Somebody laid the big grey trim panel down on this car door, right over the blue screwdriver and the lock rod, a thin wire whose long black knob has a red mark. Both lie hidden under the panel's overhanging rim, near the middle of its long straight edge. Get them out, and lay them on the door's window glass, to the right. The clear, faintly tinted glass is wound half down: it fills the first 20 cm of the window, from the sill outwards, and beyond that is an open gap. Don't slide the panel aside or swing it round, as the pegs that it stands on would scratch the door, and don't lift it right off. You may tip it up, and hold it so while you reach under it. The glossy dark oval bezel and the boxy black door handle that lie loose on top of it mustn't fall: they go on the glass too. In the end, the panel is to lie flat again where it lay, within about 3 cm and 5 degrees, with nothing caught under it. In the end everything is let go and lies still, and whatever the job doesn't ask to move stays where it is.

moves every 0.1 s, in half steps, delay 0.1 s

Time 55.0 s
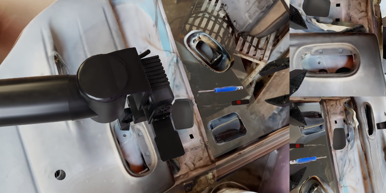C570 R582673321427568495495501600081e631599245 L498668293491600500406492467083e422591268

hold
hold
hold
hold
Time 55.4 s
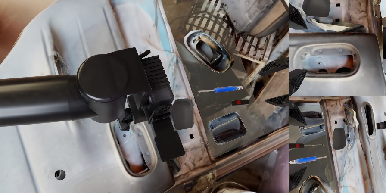C570 R582673321427568495495501600081e631599245 L498668293491600500406492467083e422591268

hold
hold
hold
hold
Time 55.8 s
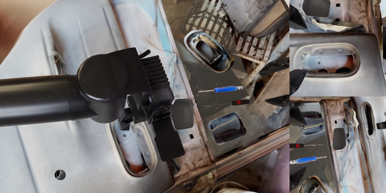C570 R582673321427568495495501600081e631599245 L498668293491600500406492467083e422591268

done
